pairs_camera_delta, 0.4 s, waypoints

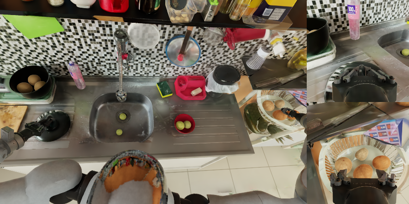R 782 58 1007, 23 -17 96, 89 43 -14, 80. L -571 100 962, 30 -39 87, 90 41 -12, 16. Camera 1113, 11 -49 -87

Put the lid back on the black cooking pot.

R: rotation rx=-0.1 ry=+0.0 rz=-0.1 grip=+1 | L: position x=-12 y=-91 z=-103 rotation rx=+0.8 ry=-2.2 rz=-4.0 grip=-16
